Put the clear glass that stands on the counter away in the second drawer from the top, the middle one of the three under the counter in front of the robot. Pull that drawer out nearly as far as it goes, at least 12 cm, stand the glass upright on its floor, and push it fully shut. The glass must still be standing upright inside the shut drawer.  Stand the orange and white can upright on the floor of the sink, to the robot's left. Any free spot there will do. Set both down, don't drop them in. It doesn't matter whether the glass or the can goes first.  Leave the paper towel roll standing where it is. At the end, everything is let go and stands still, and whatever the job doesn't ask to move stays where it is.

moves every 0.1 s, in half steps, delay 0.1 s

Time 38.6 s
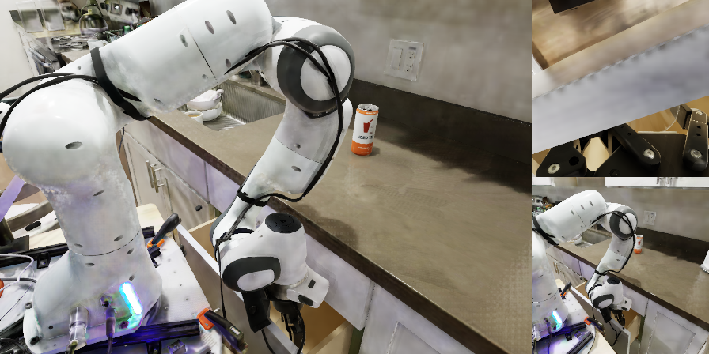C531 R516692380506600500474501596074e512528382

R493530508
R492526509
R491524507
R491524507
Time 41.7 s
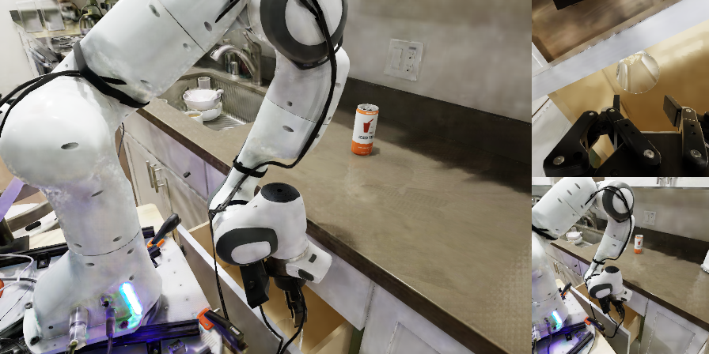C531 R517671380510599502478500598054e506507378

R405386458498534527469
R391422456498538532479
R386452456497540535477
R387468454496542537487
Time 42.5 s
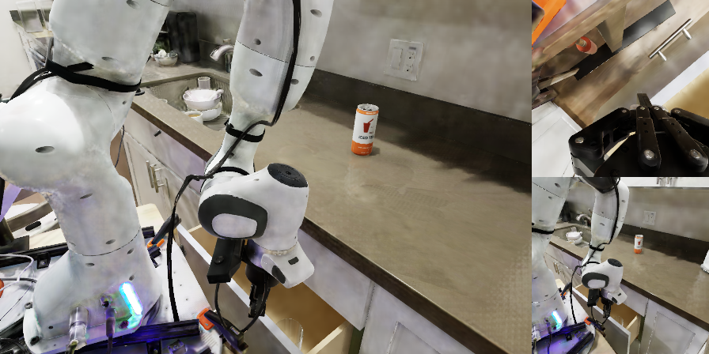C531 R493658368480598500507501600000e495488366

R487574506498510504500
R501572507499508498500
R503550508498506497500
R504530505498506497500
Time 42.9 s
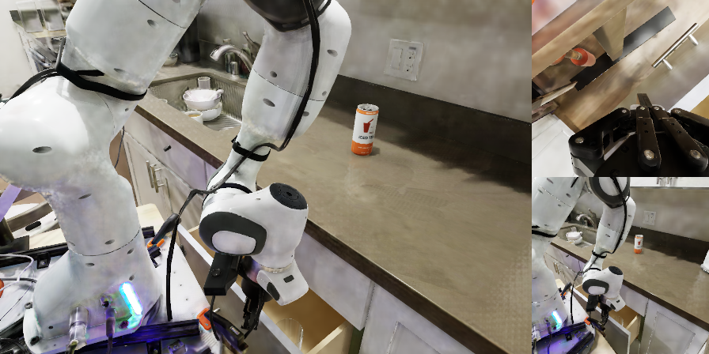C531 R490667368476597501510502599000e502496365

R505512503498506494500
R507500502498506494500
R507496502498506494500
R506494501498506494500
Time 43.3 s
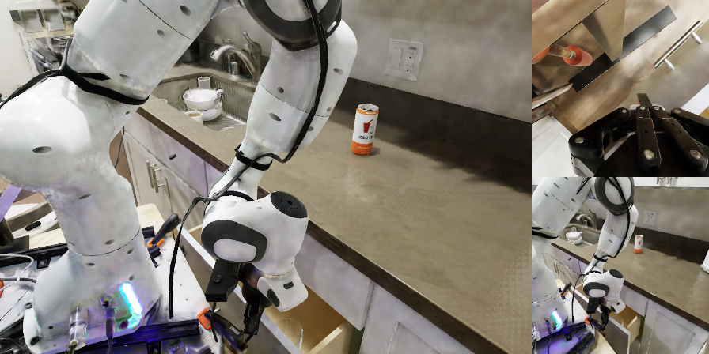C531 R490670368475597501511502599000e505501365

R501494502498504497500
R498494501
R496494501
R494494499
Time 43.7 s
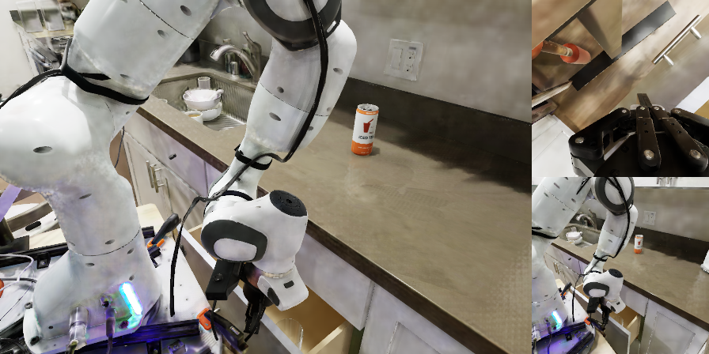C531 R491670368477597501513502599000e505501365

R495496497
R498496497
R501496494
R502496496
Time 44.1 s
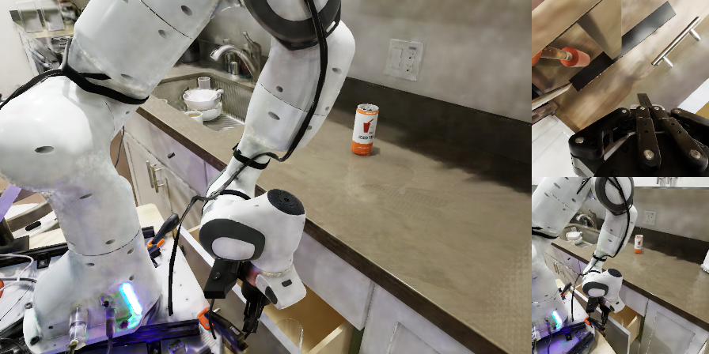C531 R490670369477597500513503599000e505501366

R502496496
R508496501502500499500
R512496506503498498500
R515498509505498496500
R517498512506496495500
R517500515509496495500
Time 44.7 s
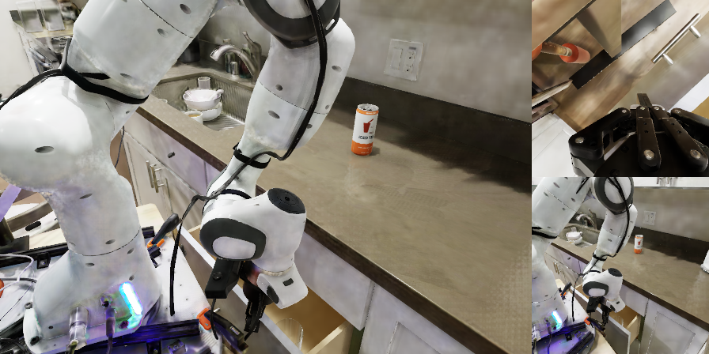C531 R492670369478598500513503599000e505500366

R518500519509494495500
R518500519512494496500
R523500523513492494500
R528502526515490493500
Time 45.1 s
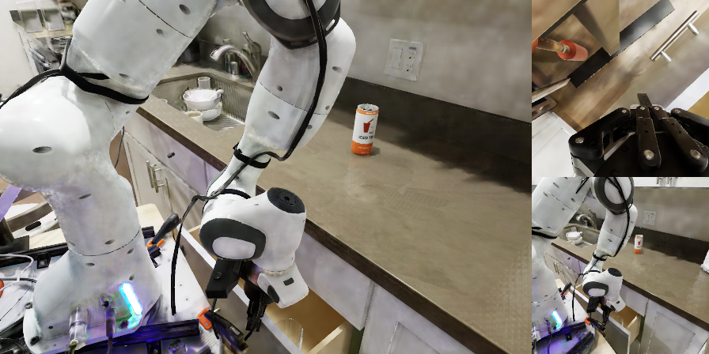C531 R492670369479598502513501599000e505500365

R532502531515490490500
R537502534517490489500
R540504535517490489500
R543504538518490488500
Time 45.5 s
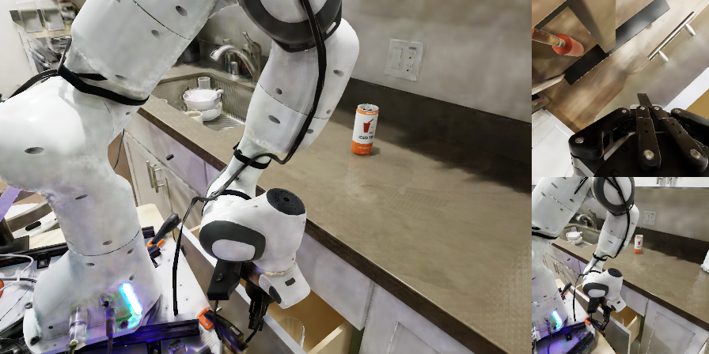C531 R494669370482598505511497599000e505500361

R545506538518488488500
R548508541520488487500
R551510541522488485500
R553512545523486484500
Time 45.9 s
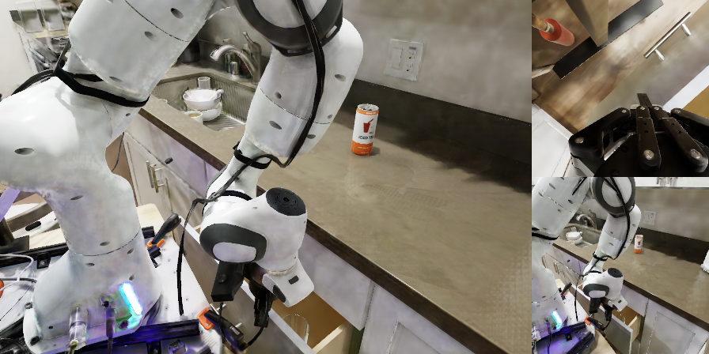C531 R497668373485598510508491599000e505500356

R556512545523486484500
R557512546525488483500
R559512548525488483500
R560512547523488481500
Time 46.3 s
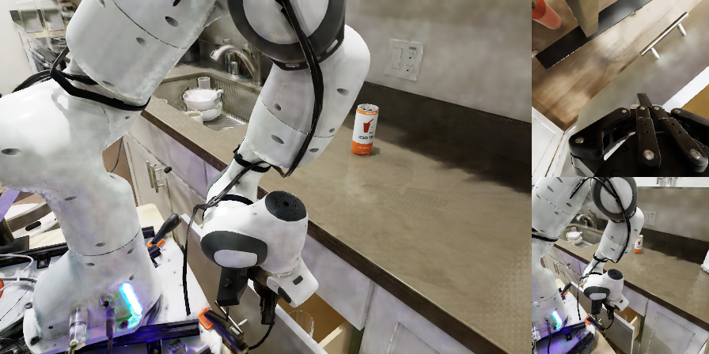C531 R501668377490598517503483599000e505502350

R561512548523488481500
R561512548523486481500
R561512548526486482500
R561510548526488482500
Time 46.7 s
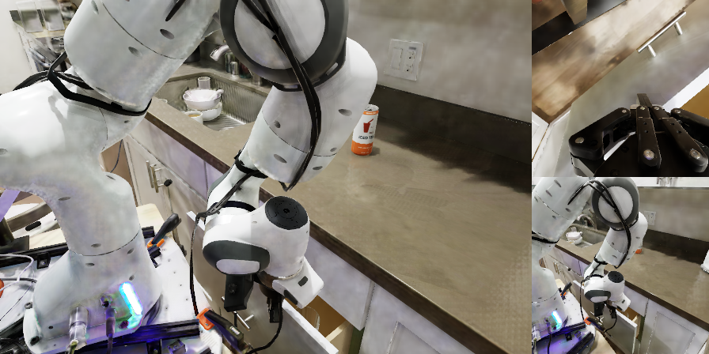C531 R505668380494597524497476597000e506505343

R561510548528488480500
R560508550527488479500
R560508550527488479500
R560508550527488479500
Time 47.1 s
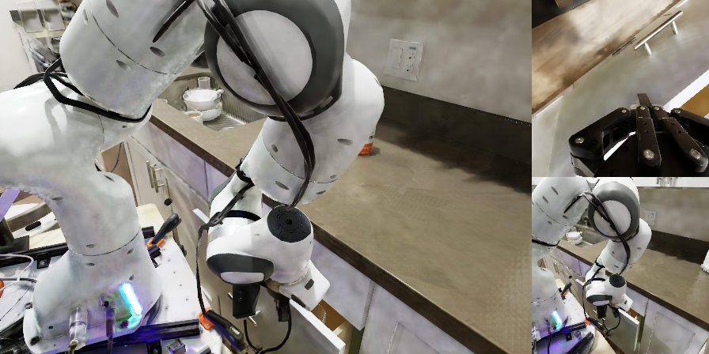C531 R510668384499594533491467594000e505509334

R563508550527488479500
R553508545522492483500
R552506543520492484500
R550506540519492482500
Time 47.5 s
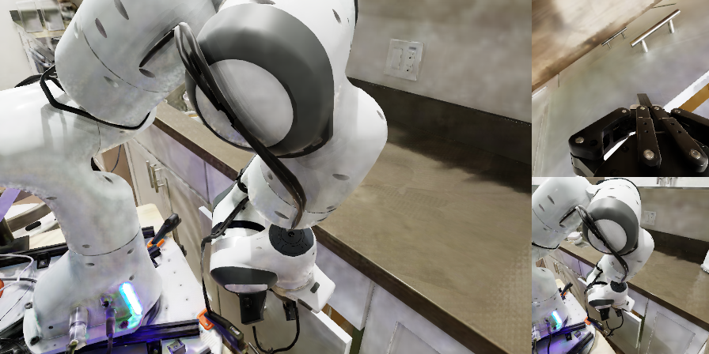C531 R514669387502591541486460591000e504514327

R548506538519492482500
R542504533516494485500
R542504533517494486500
R542504533517492486500
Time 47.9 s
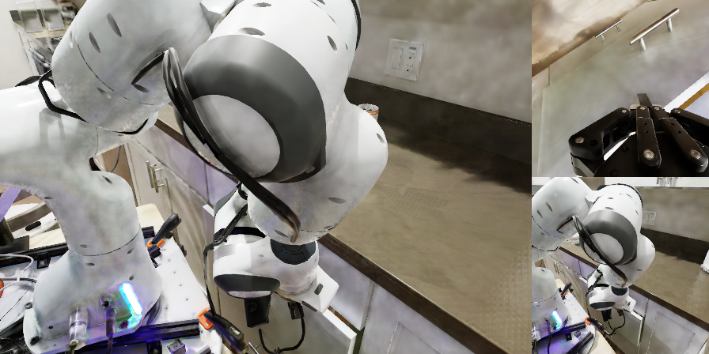C531 R517669389505589545482456588000e504517322

R543504535517492486500
R543504535517492486500
R538502531514494489500
R534502527513494490500
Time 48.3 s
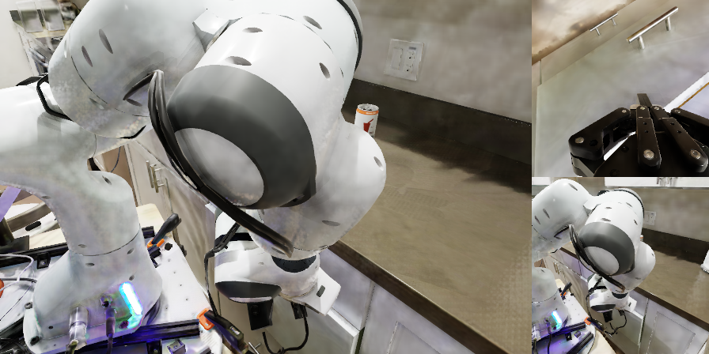C531 R519669391507587549479453586000e502520319

R530502525508494491500
R527502522507494492500
R526502520507496492500e494524479
R525502519508496494500e494524479
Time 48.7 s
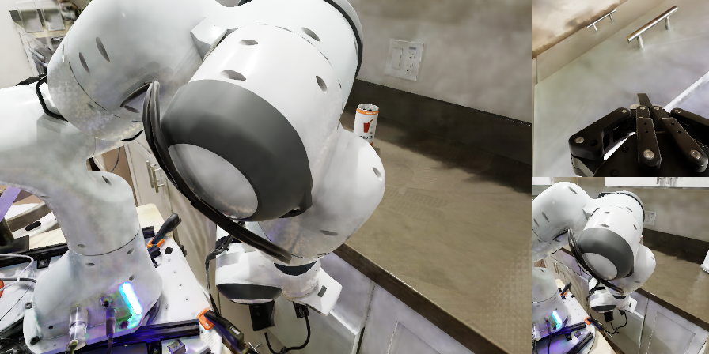C531 R520669392508586550478452585000e502521317

R522502518506498495500
R520502515505498496500
R512502508
R505502503
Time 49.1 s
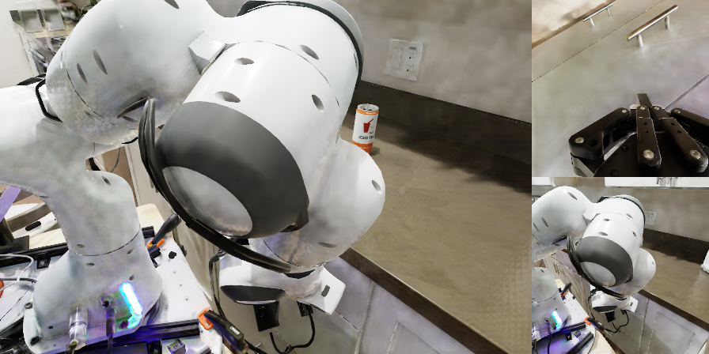C531 R522669394509585552476451584000e502523316

R505500503
R505500503
R505500503
R505500503
R505500503
R505500503
R505500503
R505500503
R505500503
R500490490494502502500
R493480478487502506500
R481462454473506511500
R470444430460508517500
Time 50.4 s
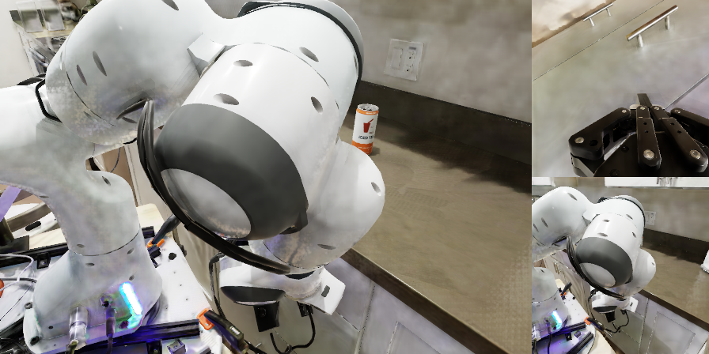C531 R522669393509585552476451584000e502522317

R454424406448510521514
R437410389440512524505
R430400377436514525505
R444414397451512519500
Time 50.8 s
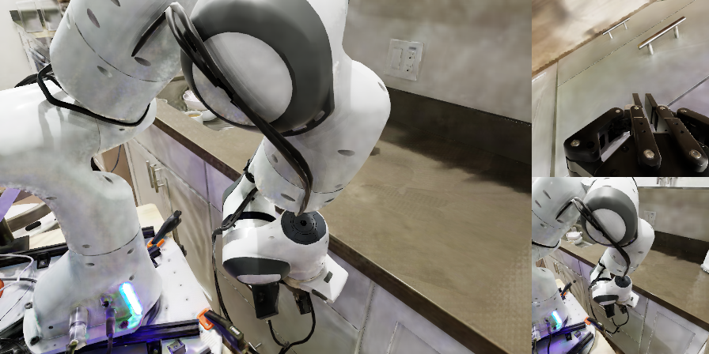C531 R519664386503593536481465592009e502506331

R444408397452514517500
R450386405456512515513
R453362405454508513513
R465378431465508507529
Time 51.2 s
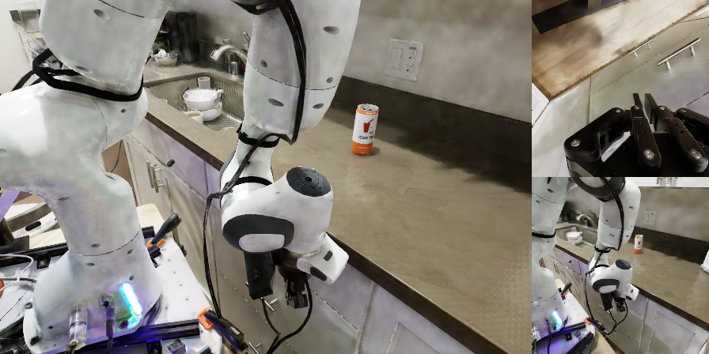C531 R514654376495599516484483597016e493487348

R477358455474504500519
R482348474482500497518
R485334478485496497527
R489324476486490496518
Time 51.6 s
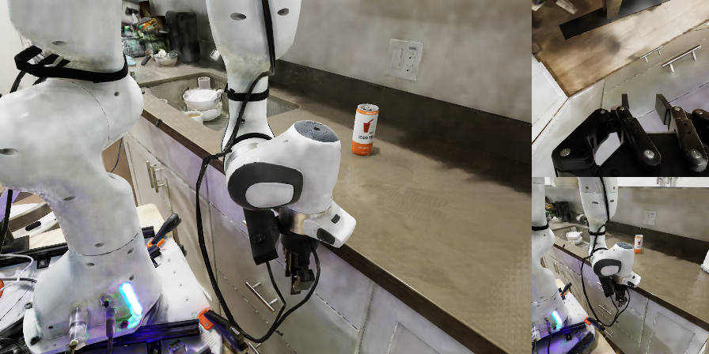C531 R515637374493600506481493598040e473471358

R489322473487486493534
R489322476488486492525
R487326487491486489526
R487330500496488488517
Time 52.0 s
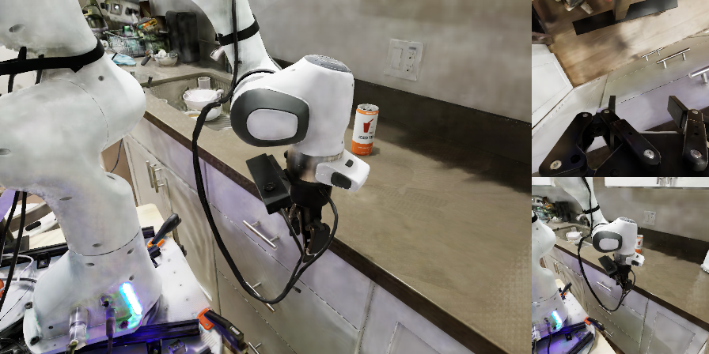C531 R518613374493600500472498596073e443463367

R491332517500488487510
R492334529506490488500
R495342545510490487500
R499348557513490487500
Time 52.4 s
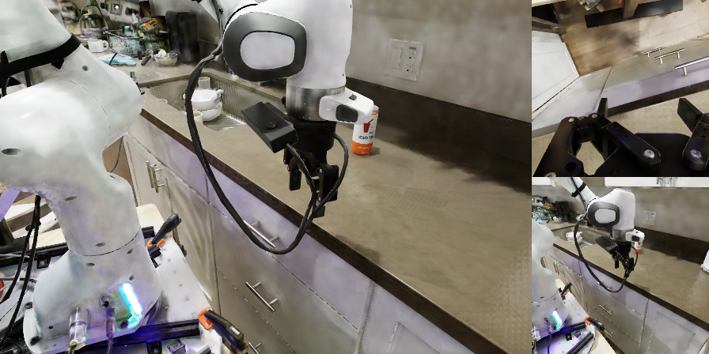C531 R519590377498600497464502593088e417465372

R506380569513490487500
R513410574514492489500
R518434578515492490500
R509462554513498497500
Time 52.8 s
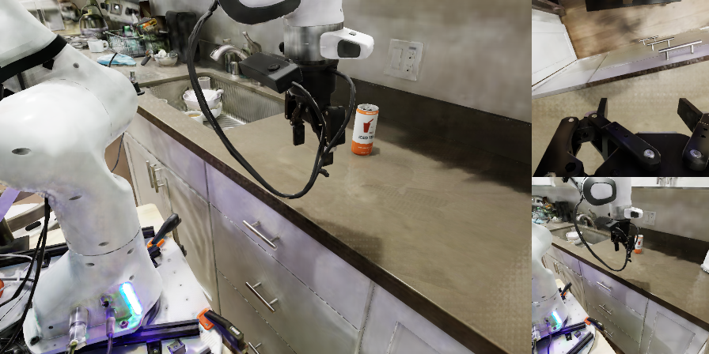C531 R522572387506600499457503590088e405468371

R516478559512498498500
R525490567512498498500
R536494584513498497500
R531498568512500496500
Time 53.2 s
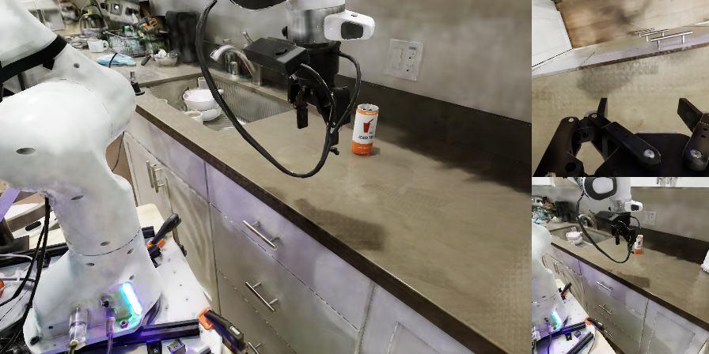C531 R525568396508600502453502588088e407467370

R538504570512502496500e545486505
R541508574512502496500
R550510583512502493500
R541508562511506494500
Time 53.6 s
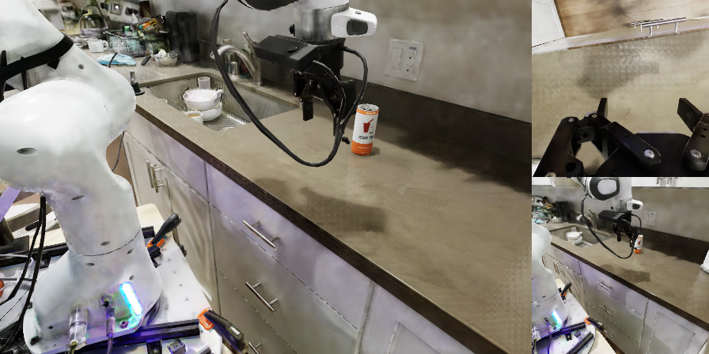C531 R530568407510599504448501586088e413465371

R544508562512506496500
R548508564511506494500
R556508573511504494500
R546506555509504495500
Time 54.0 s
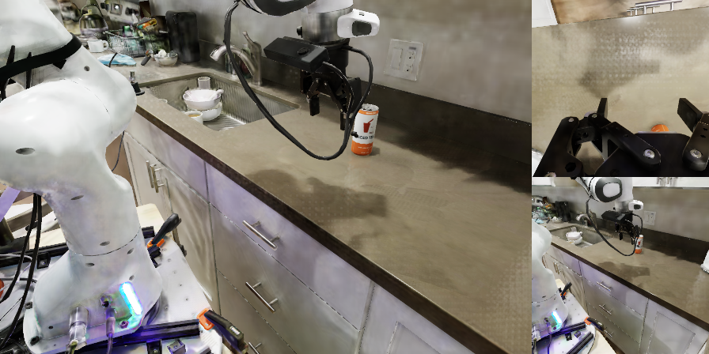C531 R535570418513599508446500584088e421464372

R549508555506504495500
R555508556505504493500
R559510568507504492500
R548508551506504495500
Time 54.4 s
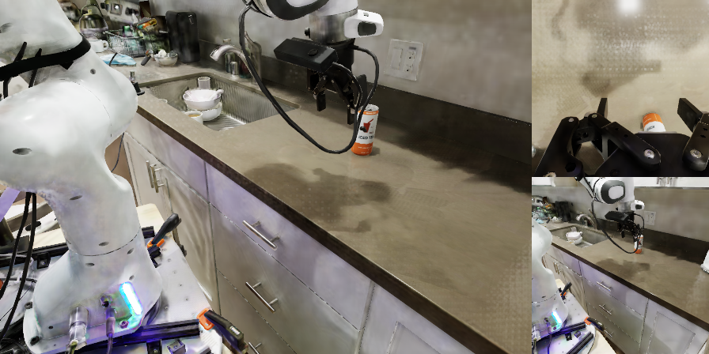C531 R541571428515598510443500582088e430463373

R549510553506504495500
R555510556506504495500
R559510568507502492500
R548508554506504495500
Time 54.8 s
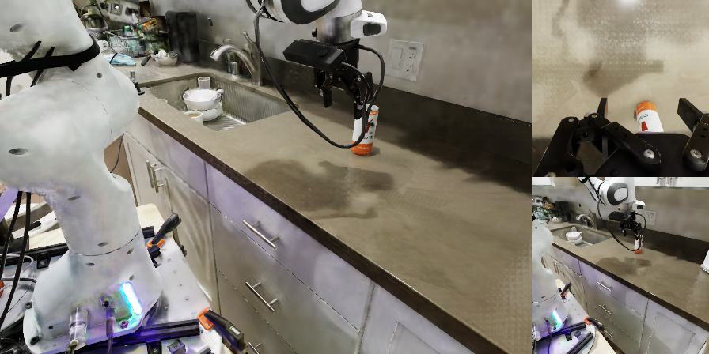C531 R547572438517598512441500581088e441463373

R549510555508504497500
R554510559506502495500
R558512566508502494500
R548512554508504497500
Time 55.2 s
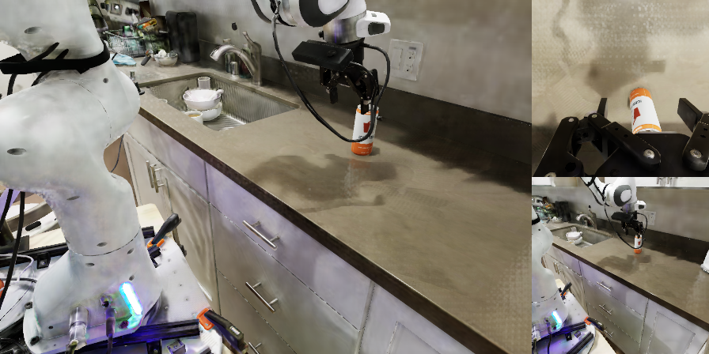C531 R553573448520597514438501579088e451464372

R543514550508504497500
R538512544506504498500
R532510544505504496500
R528510539506504498500
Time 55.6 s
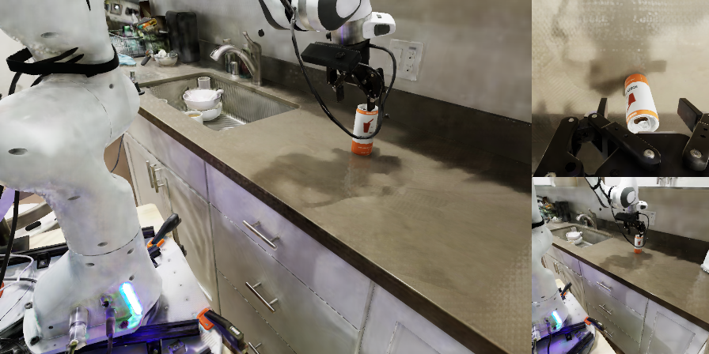C531 R558574456521596517437501577088e462467371

R526510530505504496500
R524508517503506498500
R522508511503506498500
R520508509502506499500
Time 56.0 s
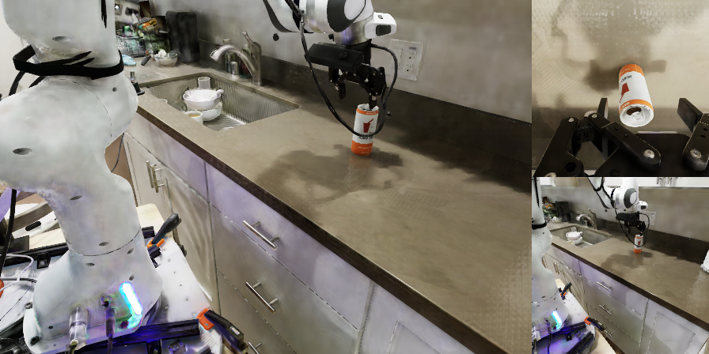C531 R561574461522596519436500576088e467469371

R517508509500506497500
R517508509500506497500
R516508508500506497500
R514508502502506499500
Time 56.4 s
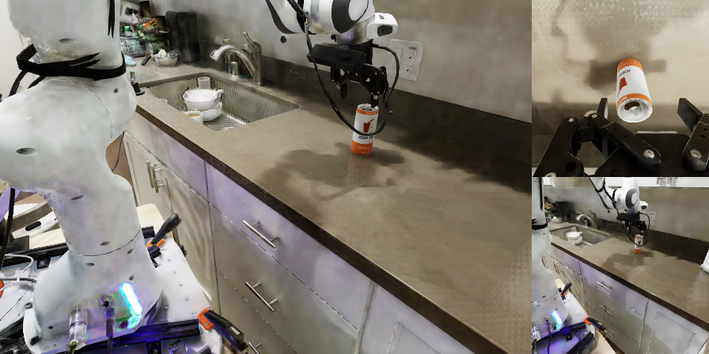C531 R562575464523595519435500576088e470470372

R512506496502506499500
R509506493500508500500
R507506489499508498500
R507506489499506498500
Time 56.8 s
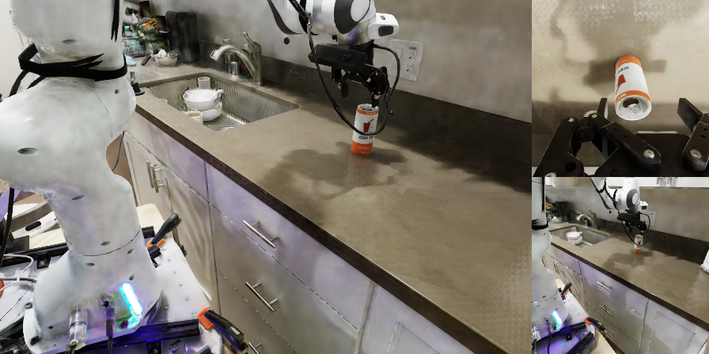C531 R563575465522595520435499576088e472471372

R506506488499506498500
R504504489499506498500
R502500493
hold
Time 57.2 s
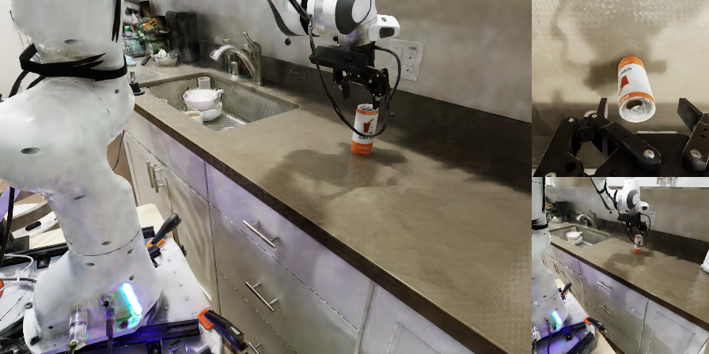C531 R564576464523595519437500577088e472471372

hold
R498496497
R499498496
R499498496
